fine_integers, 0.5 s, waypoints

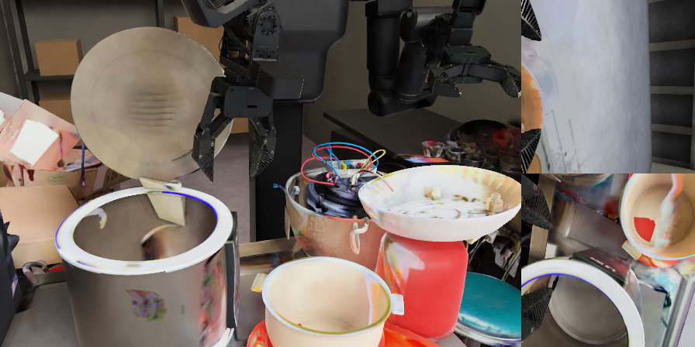R 468 -204 261, -5 -13 -99, 33 -94 11, 70. L 483 227 377, 94 -14 -30, -14 -99 0, 95. Camera 1135 -258 546, -91 14 -38, 15 99 0
46770,-20380,26065,29758,4994,-1066,6985,48259,22677,37705,24575,-1748,18043,9460

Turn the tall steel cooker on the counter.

46157,-22248,20492,29886,4742,-1004,7026,48259,22677,37705,24575,-1748,18043,9460
